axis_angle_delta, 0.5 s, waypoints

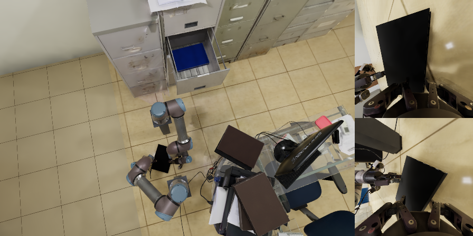R -208 -23 65, 71 -1 -70, -70 6 -71, 68. L -49 -87 32, -73 7 -68, 61 -38 -70, 50. Camera 39 -107 2306, 6 23 -97, 97 -26 0

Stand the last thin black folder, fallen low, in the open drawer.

right position: 0.3 -1.4 0.5; rotation: 0.57 -0.01 -0.82 20.4; gripper: 6.8
left position: 0.0 0.0 0.0; rotation: 0.91 0.39 -0.15 0.4; gripper: 5.0
